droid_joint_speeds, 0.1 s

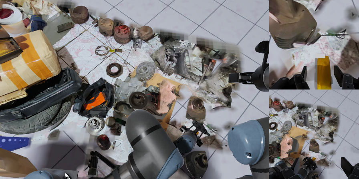R joints -71 -54 -113 -78 81 15, 373 -362 666, 44 -2 -90, 1 -100 3, 87. L joints -144 -158 -96 14 97 -12, 355 -344 40, 41 -33 -85, -64 -77 0, 61. Camera 11 -25 1280, 43 3 -90, 8 -100 1

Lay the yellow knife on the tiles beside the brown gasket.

[0.00, 0.00, 0.00, 0.00, 0.00, 0.00, 0.01, 0.00, -0.07, 0.04, 0.02, 0.00, 0.00, 0.31]
